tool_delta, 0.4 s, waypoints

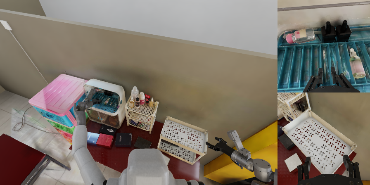R 481 792 319, -32 58 75, 92 0 40, 72. L -372 957 786, 27 56 78, 94 0 -33, 19. Camera 1273, 1 73 68, 100 -1 0

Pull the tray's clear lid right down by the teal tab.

L503501479500500500499
